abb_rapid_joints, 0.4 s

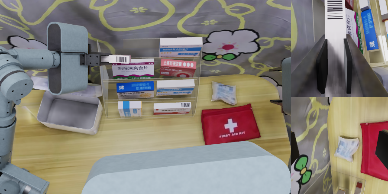R joints 150 -102 80 118 -18 -122 -87, 435 -402 223, 39 -7 -92, -92 5 -39, 88. L joints -152 -95 123 -121 -27 104 55, 523 102 338, 34 -56 -75, -86 13 -49, 15. Camera 159 31 1020, 33 -4 -94, -11 -99 0
T_ROB_R: MoveAbsJ [149.5,-101.7,80.1,118.4,-17.9,-122.1,-86.6], vmax, fine, tool0;
T_ROB_R: g_MoveTo 87.8;
T_ROB_L: MoveAbsJ [-151.5,-94.8,122.8,-120.8,-26.9,104.4,54.9], vmax, fine, tool0;
T_ROB_L: g_MoveTo 14.6;

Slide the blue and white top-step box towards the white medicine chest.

T_ROB_R: MoveAbsJ [144.5,-97.2,62.3,118.4,-21.3,-99.4,-68.5], vmax, fine, tool0;
T_ROB_R: g_MoveTo 87.1;
T_ROB_L: g_MoveTo 12.1;
